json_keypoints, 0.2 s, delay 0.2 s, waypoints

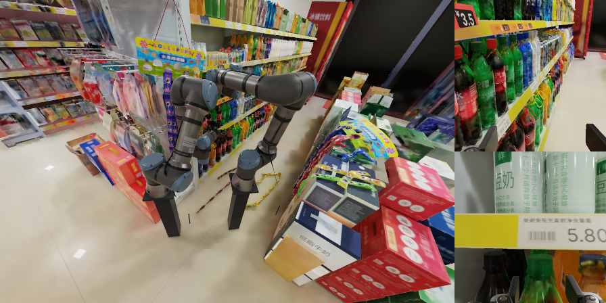R 536 15 1069, 65 76 7, 76 -65 -1, 50. L 397 -126 763, 89 -41 -21, -42 -91 1, 88. Camera -576 3 1346, 75 -17 -63, -14 -99 9
{"right": {"points": [458.1, -76.5, 1060.5, 509.1, 37.2, 1069.6, 562.1, -7.8, 1069.1]}, "left": {"points": [290.5, -77.0, 788.0, 374.3, -175.1, 762.9, 419.4, -77.4, 762.2]}}

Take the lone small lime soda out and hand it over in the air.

{"right": {"points": [463.4, -70.1, 1060.7, 514.1, 43.7, 1069.5, 567.4, -1.3, 1068.9]}, "left": {"points": [290.5, -77.0, 788.0, 374.4, -175.2, 762.9, 419.5, -77.5, 762.2]}}
